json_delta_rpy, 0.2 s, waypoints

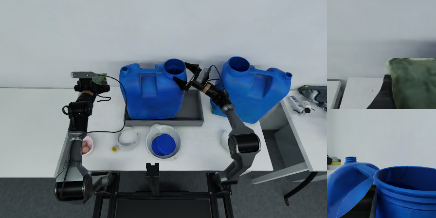R 442 -76 383, 52 84 18, 85 -52 0, 100. L 384 316 381, 93 5 -37, 4 -100 -4, 72. Camera -129 21 996, 51 -2 -86, 0 -100 2

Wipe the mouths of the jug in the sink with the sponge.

{"right": {"position": {"x": -25.2, "y": -39.3, "z": -3.9}, "rotation": {"roll": 0.1, "pitch": -0.7, "yaw": -3.2}}, "left": {"position": {"x": 0.3, "y": 16.1, "z": -49.8}, "rotation": {"roll": -0.4, "pitch": -6.4, "yaw": 3.0}, "grip": 0.61}}
